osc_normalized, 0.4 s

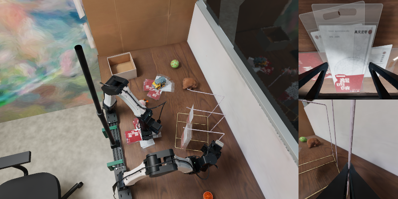R 568 -175 149, 78 61 -16, 62 -79 -1, 3. L 199 30 17, -1 0 -100, -4 -100 0, 91. Camera 101 -458 1240, 13 51 -85, 97 -24 0

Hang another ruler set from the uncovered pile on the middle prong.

[0.000, 0.000, 0.000, 0.000, 0.000, 0.000, 1.00, 0.051, -0.008, 0.098, -0.007, 0.000, -0.002, -0.61]
